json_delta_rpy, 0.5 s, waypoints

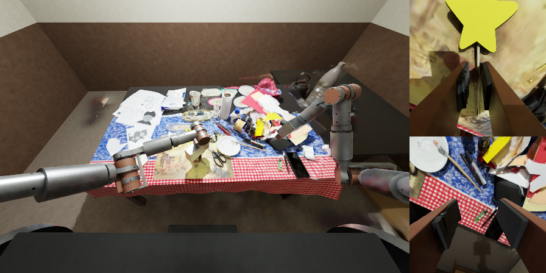R 600 -407 212, 18 11 -98, 51 -86 0, 45. L 573 29 20, 1 0 -100, 72 -69 1, 14. Base. Head 0 52. Camera 154 -4 769, 61 -1 -79, 0 -100 1

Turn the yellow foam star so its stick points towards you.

{"right": {"position": {"x": 0.1, "y": -0.1, "z": 0.1}, "rotation": {"roll": 0.0, "pitch": -0.1, "yaw": 0.0}}, "left": {"rotation": {"roll": 0.0, "pitch": 0.0, "yaw": -0.1}, "grip": 0.00}}
